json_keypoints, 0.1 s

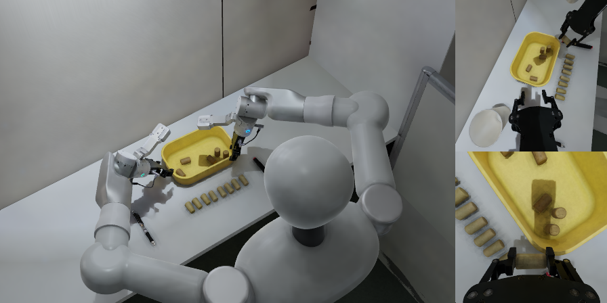R 527 -107 104, 17 15 -97, 84 -55 6, 38. L 569 129 133, 28 -58 -77, -90 -43 0, 47. Camera -460 494 1695, 51 -30 -81, -51 -86 0
{"right": {"points": [506.6, -125.3, 220.9, 502.4, -91.5, 102.3, 550.9, -123.2, 105.7]}, "left": {"points": [535.7, 198.6, 224.6, 538.7, 114.5, 132.8, 598.9, 143.5, 132.5]}}

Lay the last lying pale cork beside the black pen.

{"right": {"points": [481.8, -140.5, 212.5, 472.1, -115.8, 93.1, 516.6, -132.8, 95.4]}, "left": {"points": [535.7, 198.7, 224.5, 538.9, 114.6, 132.7, 599.0, 143.7, 132.4]}}
